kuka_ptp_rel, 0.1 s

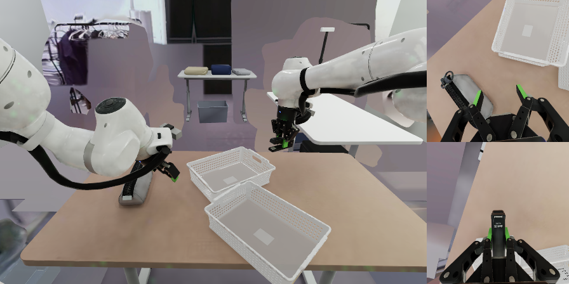R joints 5 28 11 -84 -4 111 81, 676 -250 126, 0 0 -100, -89 -46 0, 31. L joints -21 -15 -1 -156 -1 171 16, 477 215 103, 45 -20 -87, -55 -83 -9, 88. Camera -155 61 545, 89 -2 -45, -2 -100 1

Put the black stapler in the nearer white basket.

R: PTP_REL {A1 0.09, A2 -0.40, A3 -0.07, A4 -0.57, A5 0.09, A6 0.27, A7 0.00}
R: GRIP(0.2)
